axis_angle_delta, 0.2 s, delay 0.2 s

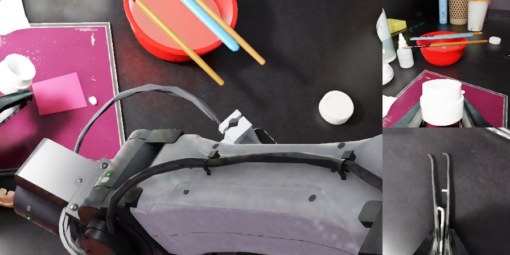R 231 -197 14, 39 -54 -75, -81 -59 0, 12. L 337 -18 64, 44 -88 -14, -89 -45 1, 31. Camera 3 3 713, 39 -25 -89, -15 -97 20

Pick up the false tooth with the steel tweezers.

right position: -0.7 0.8 2.6; rotation: -0.70 0.65 0.29 0.2; gripper: 1.1
left position: 0.0 0.0 0.0; rotation: -0.42 0.88 0.23 0.1; gripper: 1.9
